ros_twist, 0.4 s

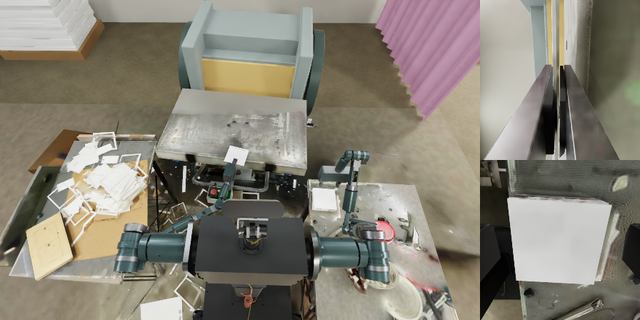R 430 -421 127, 0 1 -100, -1 -100 -1, 80. L 584 86 100, 97 -25 -5, -5 2 -100, 2. Camera -190 21 1320, 54 3 -84, 3 -100 -1

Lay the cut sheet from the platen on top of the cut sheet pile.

right_twist: {linear: {x: 0.000, y: 0.000, z: 0.000}, angular: {x: 0.00, y: 0.00, z: 0.00}}
right_gripper: {position: 0.080}
left_twist: {linear: {x: 0.035, y: 0.060, z: 0.052}, angular: {x: -0.01, y: 0.01, z: 0.00}}
left_gripper: {position: 0.000}
